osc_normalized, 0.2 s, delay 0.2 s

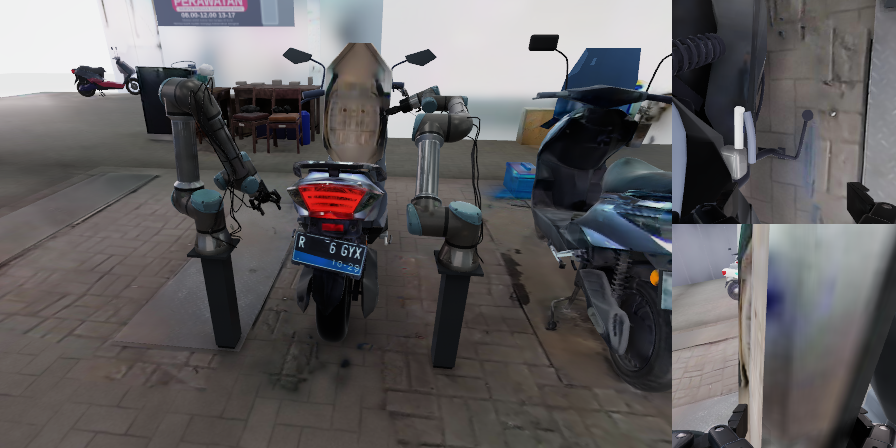R 854 -169 921, 16 89 -42, 96 -24 -14, 81. L 346 342 531, 16 -37 -92, 0 93 -37, 88. Camera -1287 -178 1261, 90 11 -43, 12 -99 0

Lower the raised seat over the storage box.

[-0.205, -0.001, 0.038, 0.002, -0.181, 0.007, -0.77, 0.000, 0.000, 0.000, 0.000, 0.000, 0.000, -0.99]
